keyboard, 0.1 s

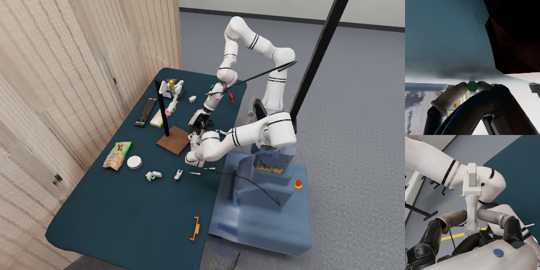R -20 815 670, 8 35 -93, -74 65 18, 14, tips 14 96 114, 4 114 148, -8 77 94, -25 82 78, -43 76 77. L 22 1044 829, 78 57 25, -30 0 95, 11, tips 16 97 111, 43 109 138, 34 76 79, 51 74 70, 61 81 51. Camera 1053, 0 76 64, 100 0 0

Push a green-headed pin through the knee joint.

R> x14 L> d1 r15 s1 x11
